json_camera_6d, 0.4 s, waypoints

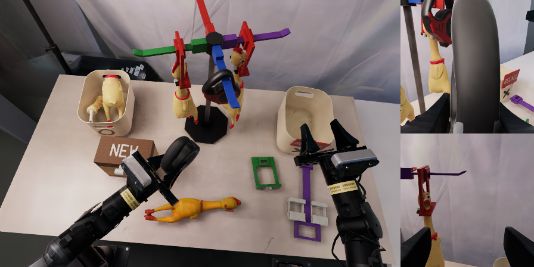R 286 -13 561, -16 -91 38, 99 -14 8, 68. L -60 69 599, 75 -56 35, 66 68 -31, 36. Camera 902, 2 -44 -90
{"right": {"position": [0.286, -0.013, 0.561], "rotation": [0.022, -0.386, -0.922, 0.987, -0.136, 0.080], "gripper": 0.068}, "left": {"position": [-0.060, 0.069, 0.599], "rotation": [0.067, -0.463, -0.884, 0.661, 0.684, -0.308], "gripper": 0.036}}

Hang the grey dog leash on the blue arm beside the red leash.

{"right": {"position": [0.286, -0.013, 0.561], "rotation": [0.022, -0.385, -0.922, 0.987, -0.137, 0.081], "gripper": 0.068}, "left": {"position": [0.000, 0.060, 0.569], "rotation": [0.020, -0.441, -0.897, 0.503, 0.780, -0.372], "gripper": 0.000}}
